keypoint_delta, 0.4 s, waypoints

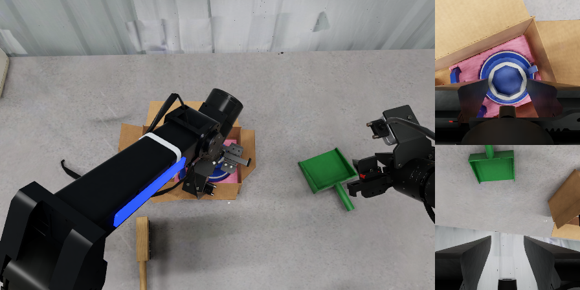R 268 491 178, -16 82 55, -96 -1 -28, 43. L 1 646 253, 11 96 24, 92 -1 -40, 53. Camera 740, 1 92 39, 100 -1 0

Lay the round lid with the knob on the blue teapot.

R500500500504500501496500499 L500500501516501489481501504
